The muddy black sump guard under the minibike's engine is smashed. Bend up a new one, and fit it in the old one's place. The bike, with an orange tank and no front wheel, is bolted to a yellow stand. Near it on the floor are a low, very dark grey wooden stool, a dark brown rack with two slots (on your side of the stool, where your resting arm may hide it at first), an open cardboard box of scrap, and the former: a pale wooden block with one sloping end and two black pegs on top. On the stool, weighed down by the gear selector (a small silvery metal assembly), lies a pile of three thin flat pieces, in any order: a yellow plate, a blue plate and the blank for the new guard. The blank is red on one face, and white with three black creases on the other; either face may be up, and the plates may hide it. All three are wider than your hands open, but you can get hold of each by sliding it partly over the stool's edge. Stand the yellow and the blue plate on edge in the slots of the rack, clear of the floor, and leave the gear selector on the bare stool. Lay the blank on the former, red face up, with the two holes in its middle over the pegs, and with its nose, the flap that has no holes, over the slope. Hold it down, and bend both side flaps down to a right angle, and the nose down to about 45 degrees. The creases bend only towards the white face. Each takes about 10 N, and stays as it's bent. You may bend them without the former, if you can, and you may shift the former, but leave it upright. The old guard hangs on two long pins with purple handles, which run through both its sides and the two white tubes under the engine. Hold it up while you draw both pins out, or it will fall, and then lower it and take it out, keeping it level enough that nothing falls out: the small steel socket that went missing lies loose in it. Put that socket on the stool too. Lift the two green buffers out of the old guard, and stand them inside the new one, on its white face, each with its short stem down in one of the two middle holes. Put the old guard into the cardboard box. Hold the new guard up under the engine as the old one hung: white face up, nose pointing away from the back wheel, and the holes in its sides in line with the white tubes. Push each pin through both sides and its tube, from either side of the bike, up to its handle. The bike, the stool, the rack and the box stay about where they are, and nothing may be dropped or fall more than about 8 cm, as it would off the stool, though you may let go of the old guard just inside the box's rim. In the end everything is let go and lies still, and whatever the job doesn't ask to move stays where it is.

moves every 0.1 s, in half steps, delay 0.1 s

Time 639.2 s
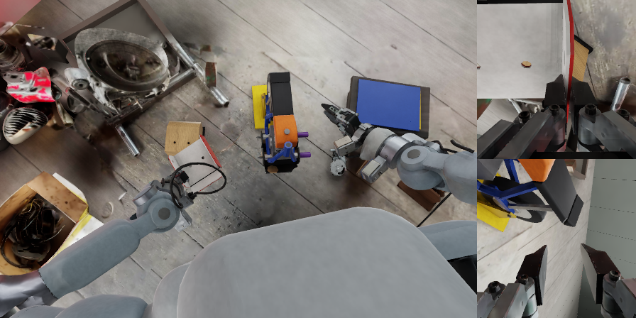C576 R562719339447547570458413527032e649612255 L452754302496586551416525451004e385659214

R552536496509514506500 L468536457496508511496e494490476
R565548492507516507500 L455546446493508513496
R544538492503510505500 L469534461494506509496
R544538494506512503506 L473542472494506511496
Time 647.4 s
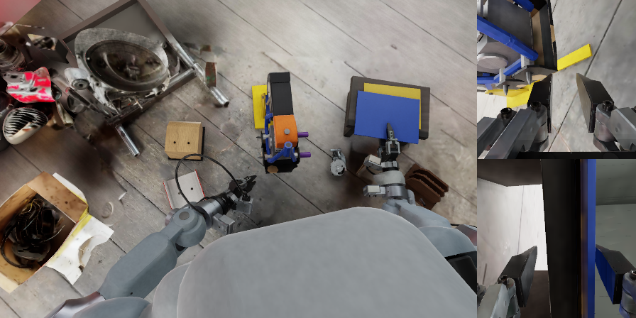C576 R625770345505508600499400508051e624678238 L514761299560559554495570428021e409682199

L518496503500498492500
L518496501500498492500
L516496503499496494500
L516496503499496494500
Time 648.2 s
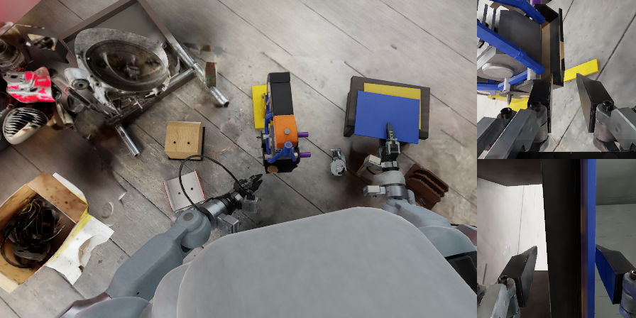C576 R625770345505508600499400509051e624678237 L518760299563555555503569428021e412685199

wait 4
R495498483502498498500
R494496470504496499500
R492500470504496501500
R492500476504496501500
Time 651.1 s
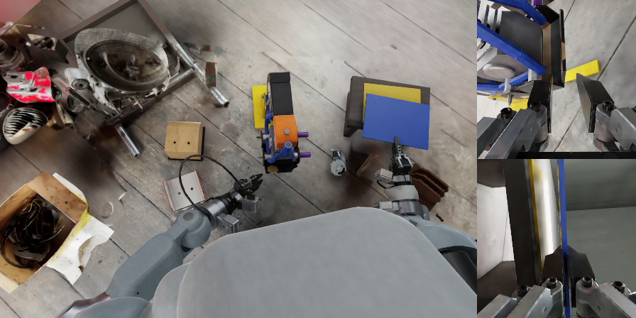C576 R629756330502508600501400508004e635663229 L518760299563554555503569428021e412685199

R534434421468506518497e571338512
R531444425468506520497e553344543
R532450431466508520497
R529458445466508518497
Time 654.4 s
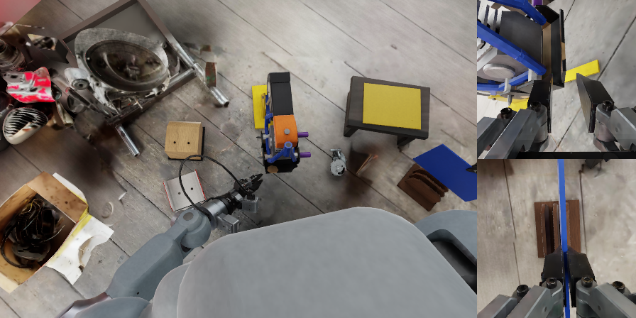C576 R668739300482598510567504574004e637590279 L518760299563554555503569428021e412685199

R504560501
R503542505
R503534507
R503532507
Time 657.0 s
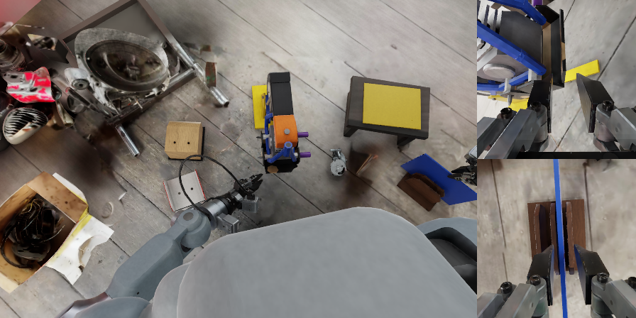C576 R668754300480597512567504574020e645604268 L518760299563554555503569428021e412685199

R463458442503498493500
R442478444502498498500
R440496482511496494505
R437514520525492487505e500482490
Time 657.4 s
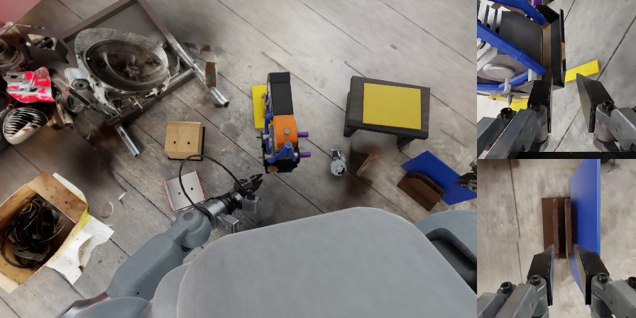C576 R663745293486598516565497576021e637591279 L518760299563554555503569428021e412685199

R444516517518494491500e510492478
R445520522520496494500
R450524539527494487500
R448522526520496494500
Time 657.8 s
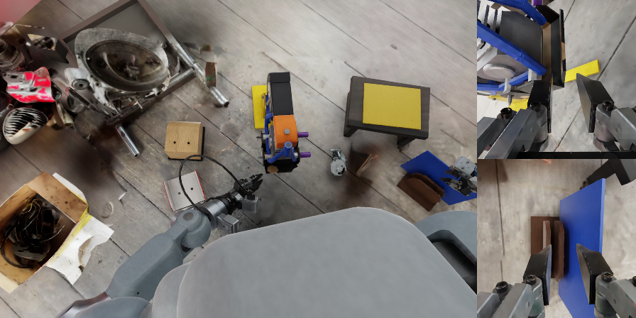C576 R654749298495595531560478577024e638590277 L518760299563554555503569428021e412685199

R450522527518494493507
R453526540525492485507
R457520524520496492505
R459520523520494492500
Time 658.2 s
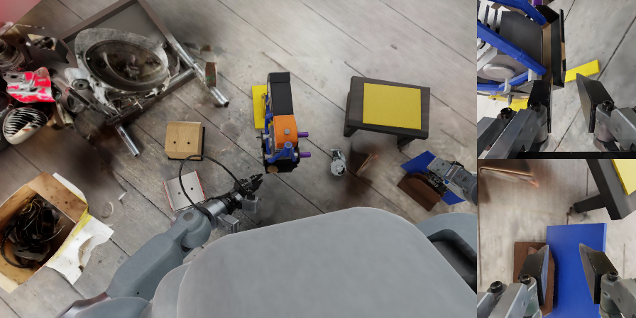C576 R645753305500589546554461575030e642597272 L518760299563554555503569428021e412685199

R464522538527490485500
R453526540531492486506
R460524539534492484506
R468522541534492484507
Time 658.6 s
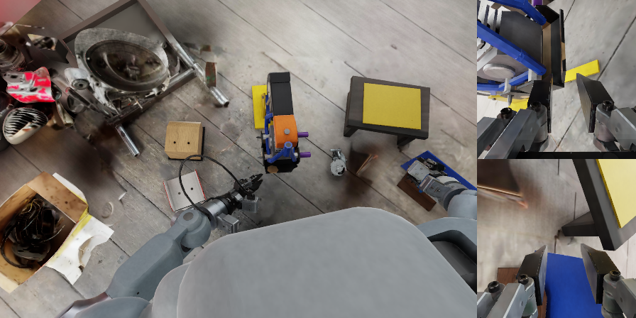C576 R637758311505578562543442569034e648610259 L518760299563554555503569428021e412685199

R476520540534494484500
R483514546536494483500
R486516542534494482500
R490516539534492482505
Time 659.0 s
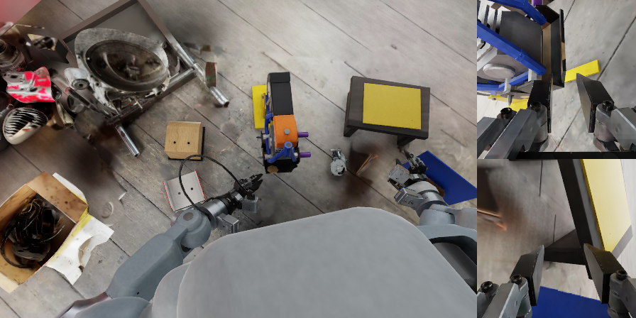C576 R631762318509560579530423556039e649631240 L518760299563554555503569428021e412685199

R495516538534492482505
R497518534532494480505
R497518534532494480500
R498516532530492481500
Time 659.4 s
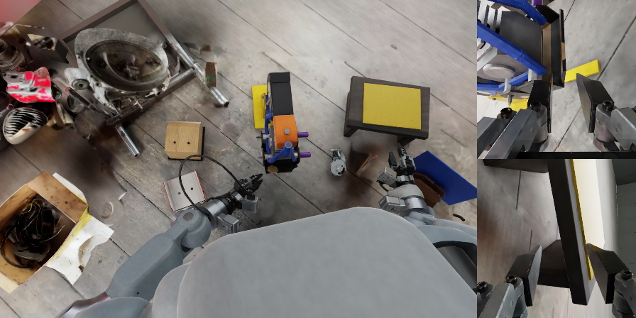C576 R629765325509538592516408536044e643651230 L518760299563554555503569428021e412685199

R501514527525494485500
R502512523521496488500
R502508513511498494500
R502506511509498494505
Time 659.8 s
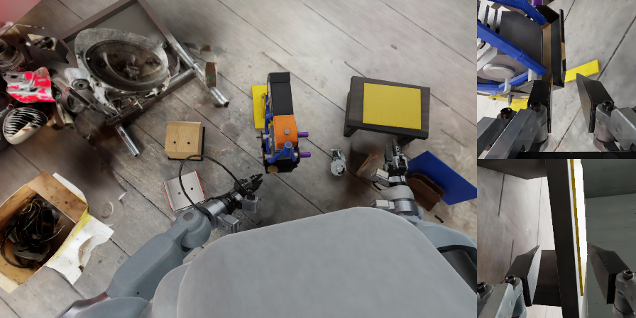C576 R627768330508522597506403521044e634665228 L518760299563554555503569428021e412685199

R499504514512496492505
R495508515512496492500
R499506516514498492500
R499506516514498492500
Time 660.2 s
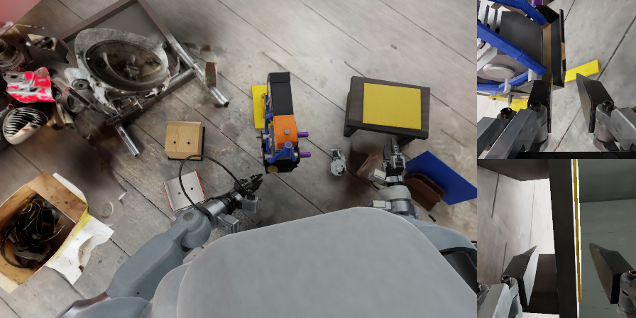C576 R627769332506514599501401513049e629671229 L518760299563554555503569428021e412685199

R498506510507498495500
R503502505
hold
hold
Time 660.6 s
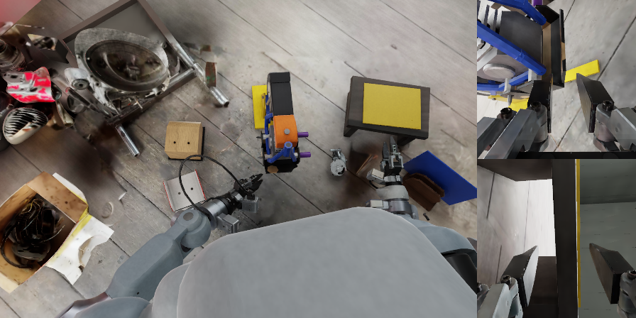C576 R627770333506509599499400509049e625676231 L518760299563554555503569428021e412685199

R499498504
R499498504
hold
hold
hold
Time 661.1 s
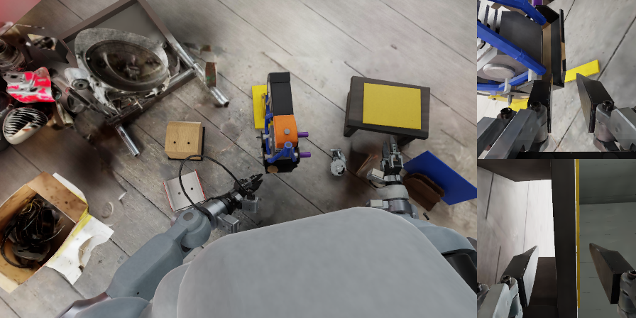C576 R627770333505509599498400509049e625676232 L518760299563554555503569428021e412685199

hold
R506500530
R511500559
R514498574
R512500574
R512504572
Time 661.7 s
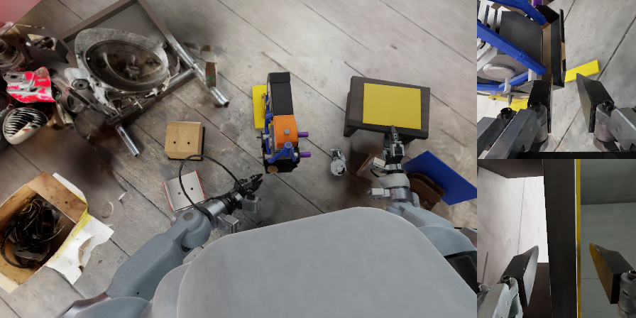C576 R629770344505509599498400509049e624678237 L518760299563554555503569428021e412685199

R511502569
R510506553
R507512538
R504520519
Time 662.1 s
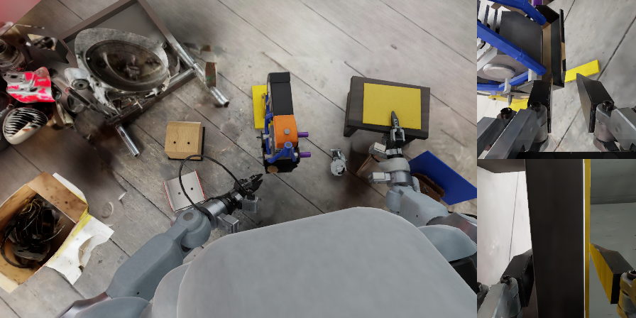C576 R631770356505509600499400509049e620681244 L518760299563554555503569428021e412685199

R502520509
R502514500
R501512496
R496510481
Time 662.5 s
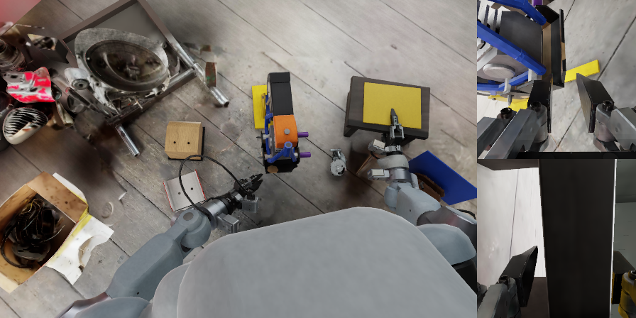C576 R632772359505508600498400508050e616683247 L518760299563554555503569428021e412685199

R494510468
R492510460
R492510458
R492510458
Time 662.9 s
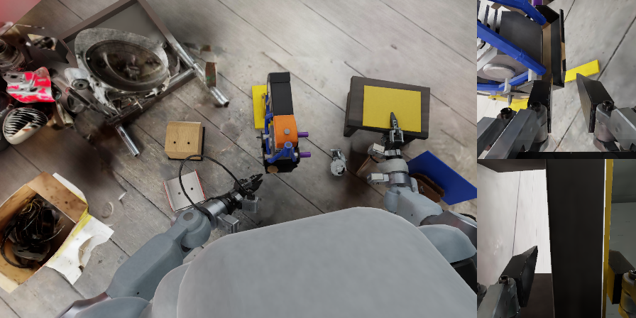C576 R631772355505508600498400508050e618683245 L518760299563554555503569428021e412685199

R492510458
R492510460
R494510460
R496510471e498502477
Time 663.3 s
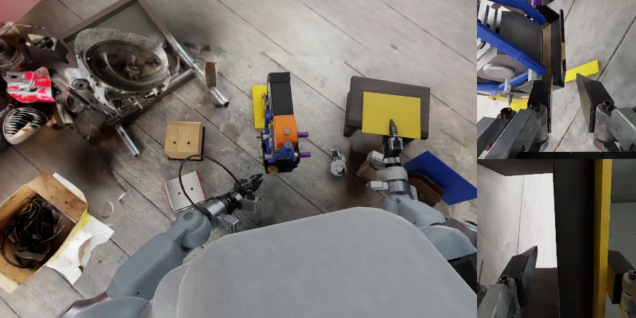C576 R629772348505507600498400508050e619681241 L518760299563554555503569428021e412685199

R495510473e498502479
R497510473
R495510473
R496510479
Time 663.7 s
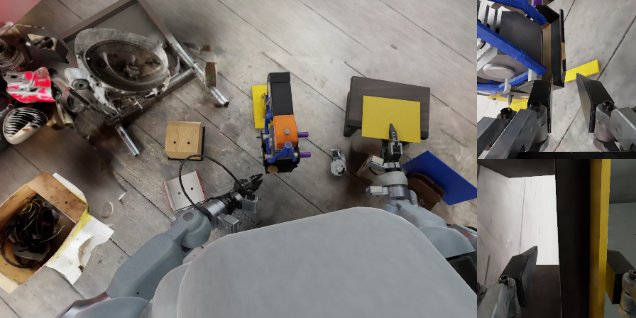C576 R629772344505507600498400508050e620681238 L518760299563554555503569428021e412685199

R499510485
R500510490
R500498490
R500486490
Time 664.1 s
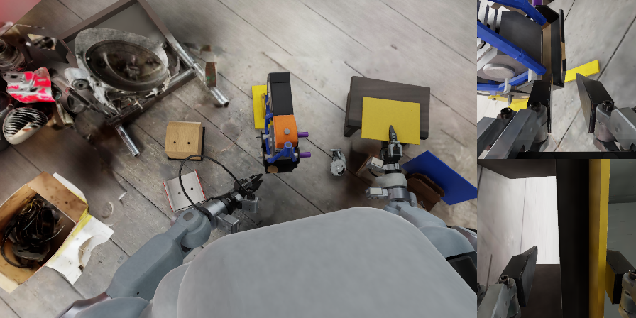C576 R628772343505508600498400508050e621680237 L518760299563554555503569428021e412685199

R500488492
R498494498
hold
R501502496
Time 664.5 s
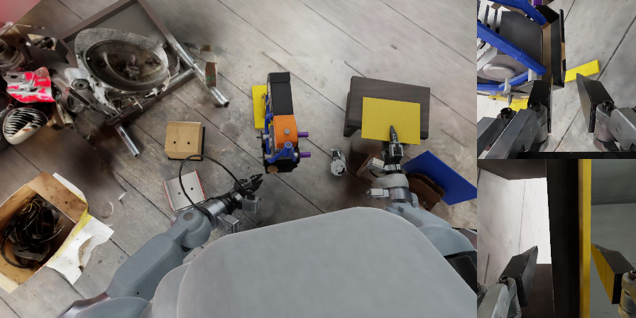C576 R628770342505509600498400509050e623678235 L518760299563554555503569428021e412685199

R503502496
R503502496
R503502496
R503502496
R503502496
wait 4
R498498487504496499500
R494496476508494500500
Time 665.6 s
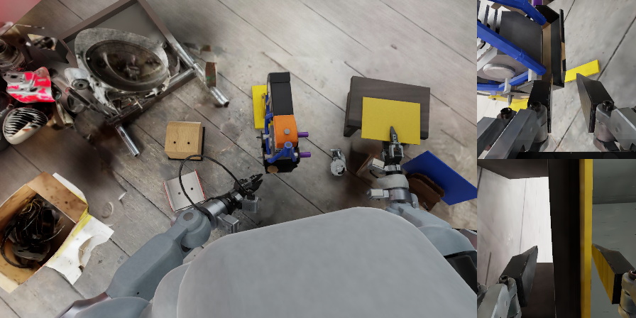C576 R628769341504507600498400507050e623678235 L518760299563554555503569428021e412685199

R495500473506494499500
R494500478504496501500
R496498487
R495490493506496501481
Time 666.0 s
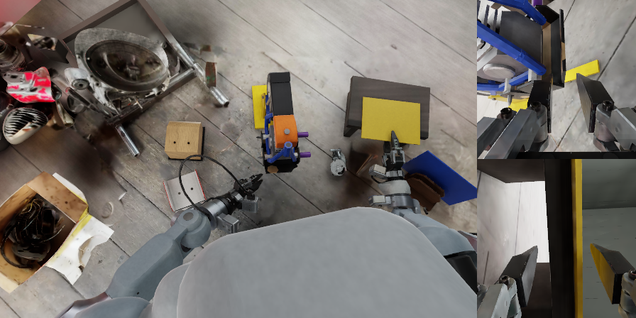C576 R628769338502504600498400504050e622679234 L518760299563554555503569428021e412685199

R496476499510492500481
R500484502506494499460
R499494504502498500465
R497498504500500500477
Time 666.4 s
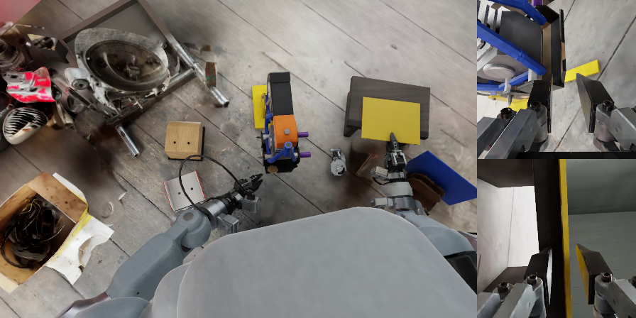C576 R628766337499500600498400500014e622680235 L518760299563554555503569428021e412685199

hold
hold
hold
hold
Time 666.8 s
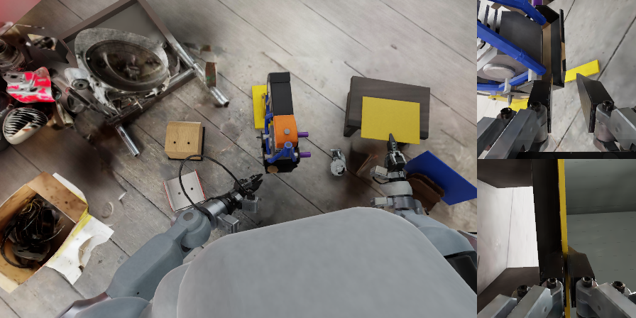C576 R627766337499500600498400500004e623678234 L518760299563554555503569428021e412685199

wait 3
R497474485498500502497
R495446473496500501497
R488428465484506507497
R478428467475510513497
R465424469470510517497
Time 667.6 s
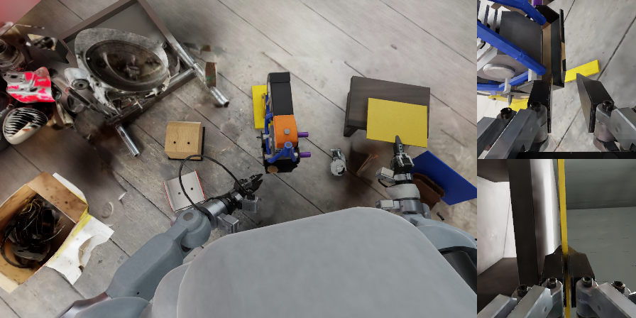C576 R629757332503509600499400509004e634664230 L518760299563554555503569428021e412685199

R465428471468510516497
R467430469468510516497e553364529
R470434468470510517497e540364555
R476440465471510515497
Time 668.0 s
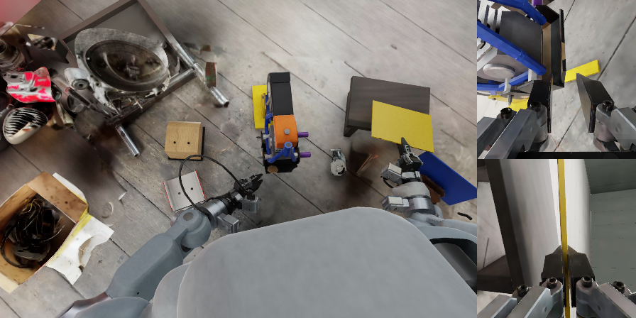C576 R626744326511532594511405531004e647636235 L518760299563554555503569428021e412685199

R481442464469508514497
R486452457467508514497
R487460453467508514497
R499468441467510514497
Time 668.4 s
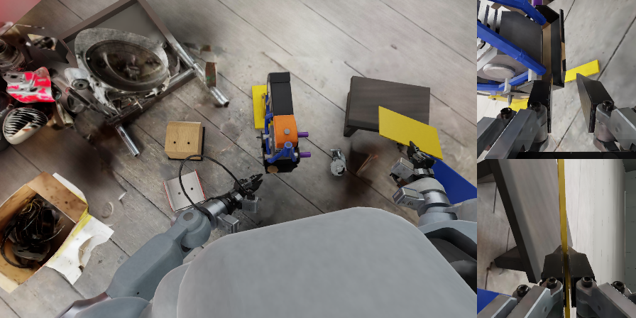C576 R625732318515555582526418551004e644606268 L518760299563554555503569428021e412685199

R514468438467510514497
R526472440469512512497
R534474441469512512497
R538482442469512514497
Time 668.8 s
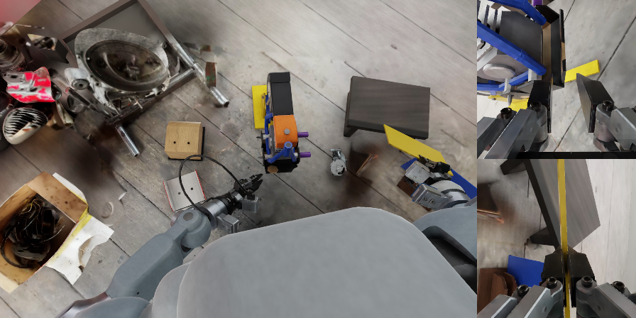C576 R628728306514572568537433564004e630590288 L518760299563554555503569428021e412685199

R546486450471512513497
R553496457471512513497
R559504467471512513497
R567514482473512515497e494472487
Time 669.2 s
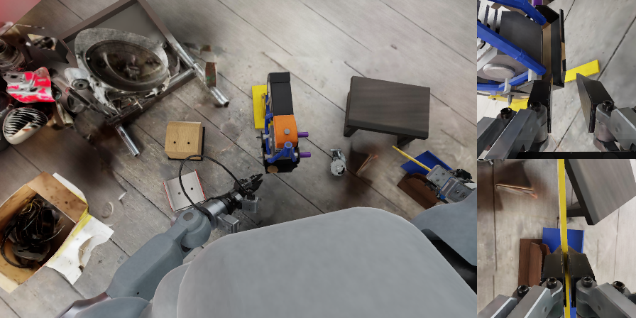C576 R636727295510587547551454573004e620580295 L518760299563554555503569428021e412685199

R571524491475510515497e518480469
R549512508490506508497
R548518515491506506497
R547532507483508513497e538508465
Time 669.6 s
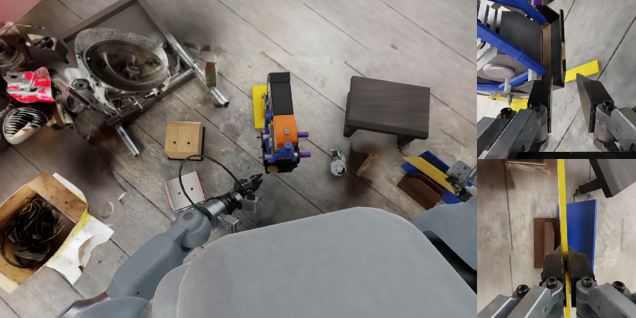C576 R646731292504595532559472576004e621577292 L518760299563554555503569428021e412685199

R556532515486506511497e546510454
R539514522497504506497
R531510520497502504497
R525516509493502507497
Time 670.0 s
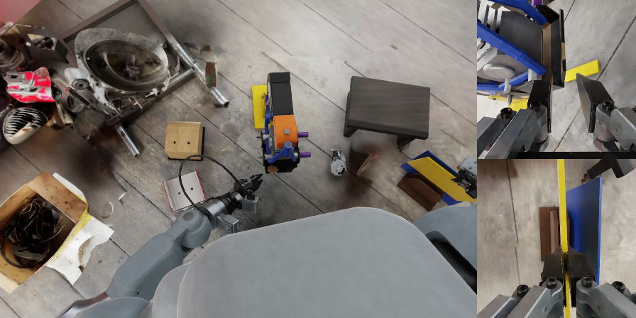C576 R653736292498597523564483575004e627579286 L518760299563554555503569428021e412685199

R529518510493502505497e530512469
R527514507495502503497e529510467
R520510514499504504497
R520508512498504502497
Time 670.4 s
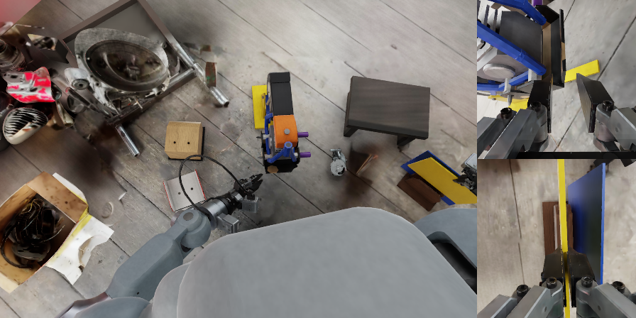C576 R657739292494598517566490575004e631581282 L518760299563554555503569428021e412685199

R515508509498502502497
R515508507498500502497
R516508503497502504497
R513506505e514508482
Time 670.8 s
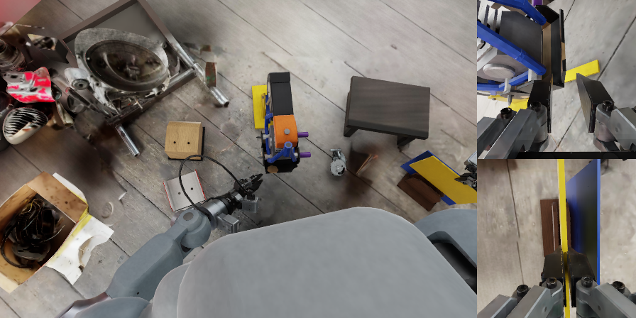C576 R660740293493599515567494574004e633583281 L518760299563554555503569428021e412685199

R509504504e511504486
R503500505
R503500505
R503500505
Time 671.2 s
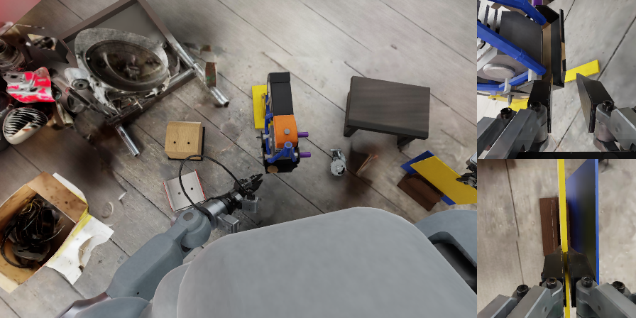C576 R661741293492599515567494574004e635584279 L518760299563554555503569428021e412685199

R504500503
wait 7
R502518502
R504538501498498500497
R502558500
R502560502
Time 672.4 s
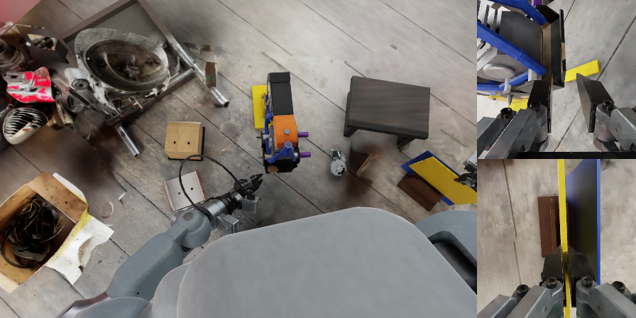C576 R662746294492599514567495574004e637588277 L518760299563554555503569428021e412685199

R502542502
R504534503
R504534503
R500534500
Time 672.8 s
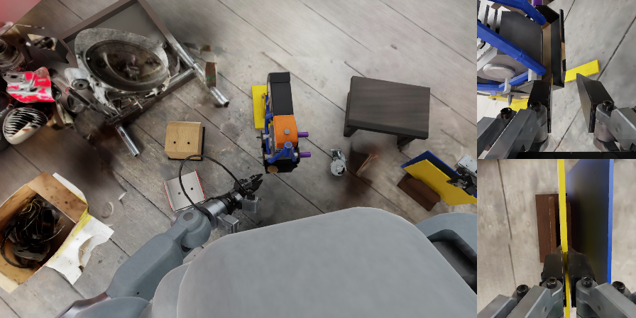C576 R662755294492599514566495575004e642596273 L518760299563554555503569428021e412685199

R502526502
R500522502
R500512500
R500510498
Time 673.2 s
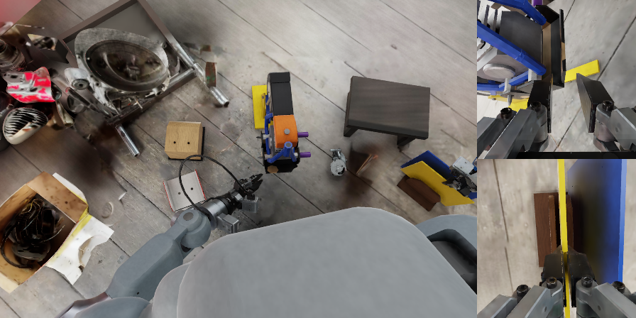C576 R662760294492599514567494574004e644601269 L518760299563554555503569428021e412685199

R502512498
R500516498
R500514500
R500514500
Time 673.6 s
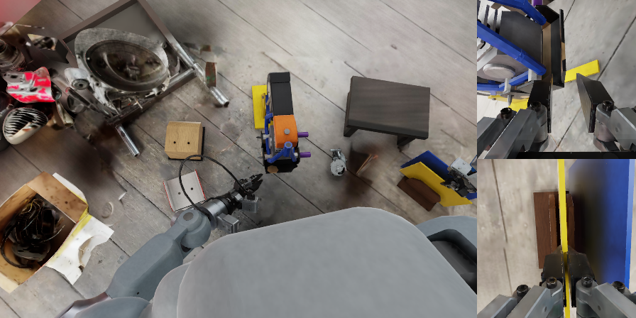C576 R662763294492599514566495575004e645603267 L518760299563554555503569428021e412685199

R500508500
hold
hold
hold
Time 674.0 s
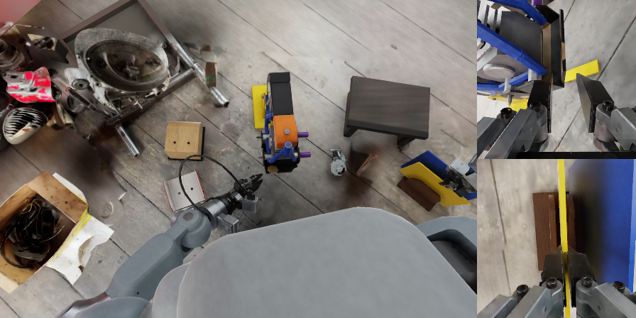C576 R662764294492599514566495575004e646604266 L518760299563554555503569428021e412685199

R503502496500500500517
R503502494500500500517
R501458482500500500514
R499416473500500500505
R483424454
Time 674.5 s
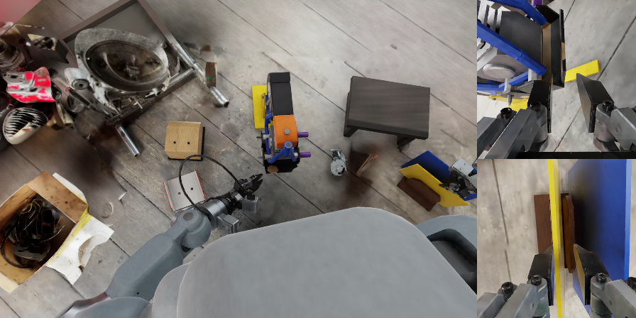C576 R662758293492598516567494574019e644600269 L518760299563554555503569428021e412685199

R458456443498502502500
R444472442499506504500
R439490470503512505513
R428508494509518506513
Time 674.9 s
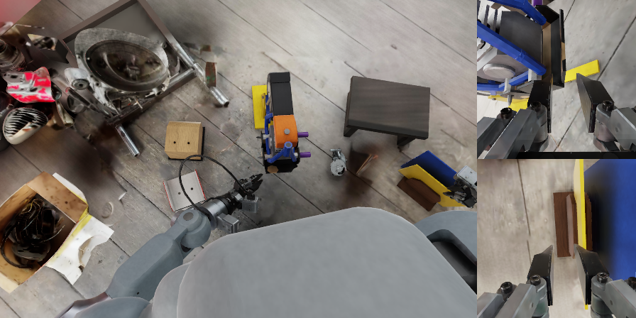C576 R655749285492598517569493572022e638590278 L518760299563554555503569428021e412685199

R424518505511522508509
R423524509511522508513
R427526518513522509511
R429526519511522508508
